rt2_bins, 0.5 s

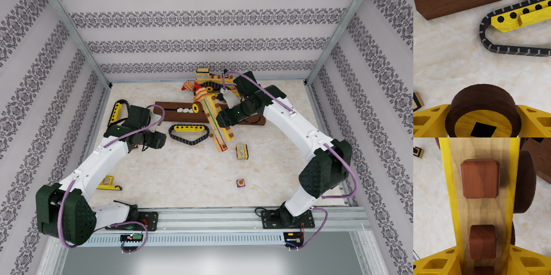R 333 -56 208, 19 55 -81, 58 -73 -36, 31. L 306 220 135, 48 -14 -87, -33 -94 -3, 51. Camera -102 2 848, 49 1 -87, -1 -100 -1

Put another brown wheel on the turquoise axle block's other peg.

0 128 128 128 127 127 127 255 119 94 143 122 103 97 225
